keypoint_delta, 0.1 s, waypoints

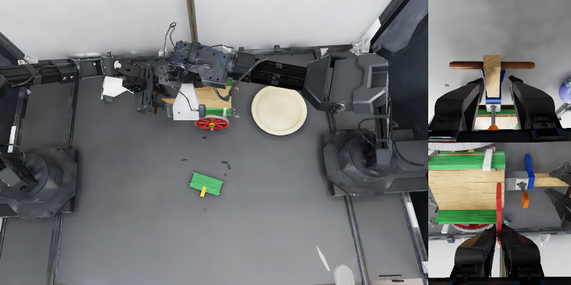R -62 653 381, 1 97 26, -100 1 1, 4. L -155 752 382, 47 88 0, -1 1 100, 30. Camera 810, -1 95 31, 100 1 0

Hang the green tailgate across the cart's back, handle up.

R499500500496499501505499501 L502504496501500496498501505
